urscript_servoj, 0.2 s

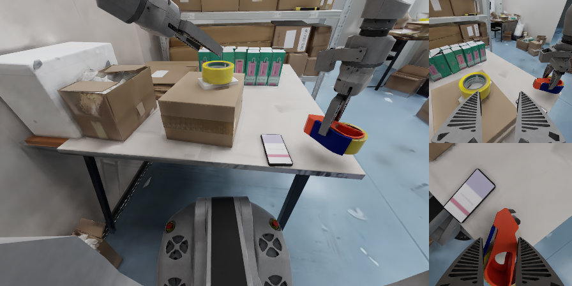R joints 66 -35 -158 -95 92 -64 42, 208 -325 864, -1 0 -100, 65 -76 -1, 70. L joints -81 66 145 -126 -118 34 -4, 266 43 1074, 54 -64 -54, -76 -65 0, 79. Base. Camera -233 27 1162, 78 0 -63, -1 -100 -2
servoj([1.1448, -0.6137, -2.7536, -1.6618, 1.6072, -1.1131, 0.7247]) # right
rq_move(106) # right
servoj([-1.4155, 1.1505, 2.5221, -2.1927, -2.0559, 0.5920, -0.0715]) # left
rq_move(87) # left
set_base([0.000, 0.000, 0.0000])

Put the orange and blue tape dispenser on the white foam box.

servoj([1.2160, -0.5640, -2.7676, -1.6178, 1.5125, -1.1304, 0.9064]) # right
rq_move(193) # right
rq_move(84) # left
set_base([0.000, 0.000, -0.0004])
